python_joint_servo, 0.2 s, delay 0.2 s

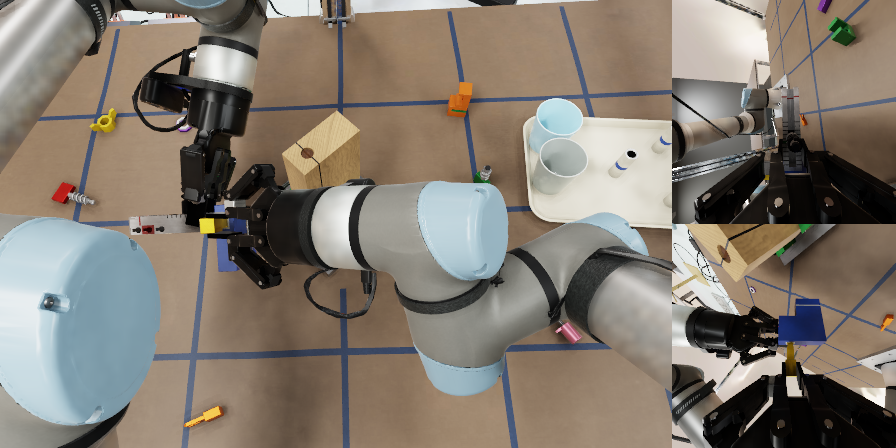R joints 114 -83 123 -178 -51 115, 412 130 288, 29 80 -53, -87 -1 -49, 18. L joints -100 -131 -59 -141 94 -90, 453 176 221, -85 23 -47, 46 -9 -88, 27. Camera 170 -22 809, 41 3 -91, -2 -100 -4
right.servo_j([1.983, -1.450, 2.148, -3.110, -0.896, 2.009])
right.gripper.move(0.018)
left.servo_j([-1.743, -2.295, -1.026, -2.462, 1.643, -1.575])
left.gripper.move(0.027)

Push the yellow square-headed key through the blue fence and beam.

right.servo_j([1.978, -1.436, 2.149, -3.124, -0.889, 2.003])
right.gripper.move(0.000)
left.gripper.move(0.000)
